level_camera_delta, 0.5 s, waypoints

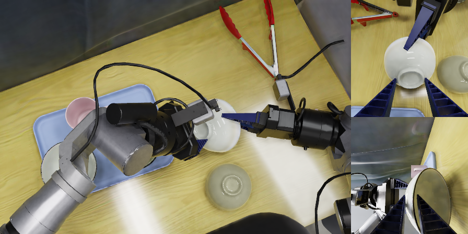R 113 916 239, -98 -3 22, -3 100 0, 23. L 54 916 210, 60 76 25, 39 0 -92, 55. Camera 1014, 0 97 25, 100 0 0

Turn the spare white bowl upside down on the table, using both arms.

R519529507511501469536 L499497499498500503513
